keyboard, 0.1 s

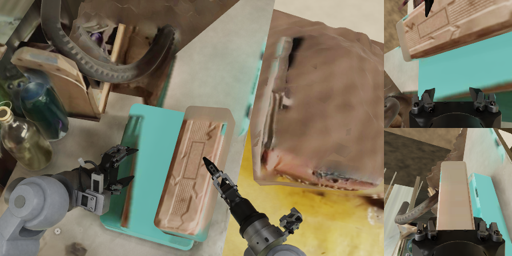R 42 904 355, -49 24 84, 31 95 -9, 63. L -140 910 364, 44 72 53, -18 65 -74, 68. Camera 1024, 0 89 45, 100 0 0

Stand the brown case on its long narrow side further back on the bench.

R> a2 r6 k1 l4 x41 L> x1
